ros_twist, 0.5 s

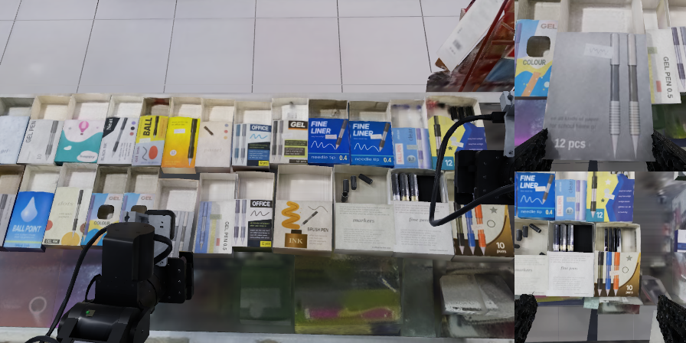R 316 -258 206, 44 -1 -90, -2 -100 0, 94. L 240 211 75, 61 -4 -79, -3 -100 2, 67. Camera -16 19 846, 47 6 -88, 3 -100 -5

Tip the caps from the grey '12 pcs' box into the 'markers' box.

right_twist: {linear: {x: 0.000, y: 0.000, z: 0.000}, angular: {x: 0.00, y: 0.00, z: 0.00}}
right_gripper: {position: 0.094}
left_twist: {linear: {x: 0.001, y: 0.001, z: -0.024}, angular: {x: 0.00, y: 0.00, z: 0.01}}
left_gripper: {position: 0.061}
